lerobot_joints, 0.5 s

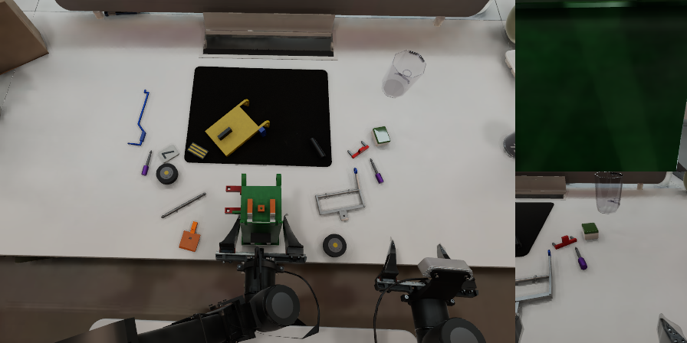R joints 1 1 0 -13 4 0, 239 -310 105, 97 -5 -26, -5 -100 3, 88. L joints -70 111 45 39 -69 157, 287 -9 92, 98 0 -21, 0 100 2, 87. Camera 143 -4 756, 35 1 -94, 4 -100 0
{"right_j1.pos": 1.4, "right_j2.pos": 1.1, "right_j3.pos": 0.1, "right_j4.pos": -13.2, "right_j5.pos": 3.8, "right_j6.pos": 0.3, "right_grip.pos": 100, "left_j1.pos": -70.3, "left_j2.pos": 110.9, "left_j3.pos": 45.2, "left_j4.pos": 39.3, "left_j5.pos": -68.6, "left_j6.pos": 157.0, "left_grip.pos": 99}

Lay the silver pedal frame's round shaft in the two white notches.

{"right_j1.pos": 3.1, "right_j2.pos": 9.7, "right_j3.pos": 6.1, "right_j4.pos": -16.3, "right_j5.pos": 4.2, "right_j6.pos": 7.7, "right_grip.pos": 54, "left_j1.pos": -73.9, "left_j2.pos": 108.1, "left_j3.pos": 44.8, "left_j4.pos": 34.2, "left_j5.pos": -73.3, "left_j6.pos": 152.5, "left_grip.pos": 100}
